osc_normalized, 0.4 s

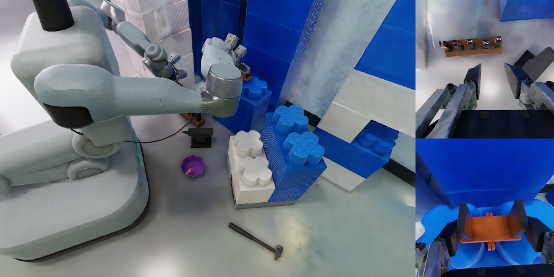R 659 164 408, 69 31 -65, 42 -91 2, 73. L 341 247 275, 34 14 -93, 38 -93 0, 34. Camera 160 -642 1022, 21 58 -79, 94 -35 0

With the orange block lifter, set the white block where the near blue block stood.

[0.015, 0.009, -0.065, 0.000, 0.000, 0.000, -0.40, 0.000, 0.000, 0.000, 0.000, 0.000, 0.000, 0.34]
